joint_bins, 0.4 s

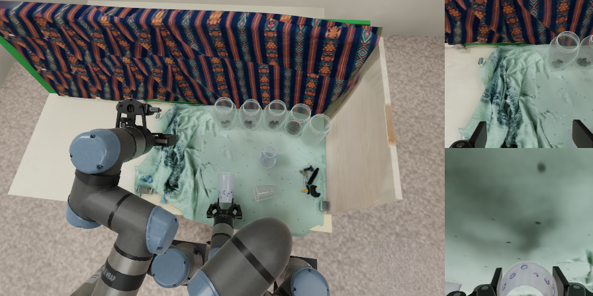R joints 140 -61 155 -221 -122 214, 261 81 37, 74 6 -67, -9 100 0, 55. L joints 72 -127 111 -101 -81 -17, 371 283 433, 47 1 -88, 1 -100 0, 87. Camera 112 12 1097, 34 10 -93, 12 -99 -6

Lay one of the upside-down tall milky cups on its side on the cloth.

129 132 127 125 128 129 160 128 128 128 128 128 128 255
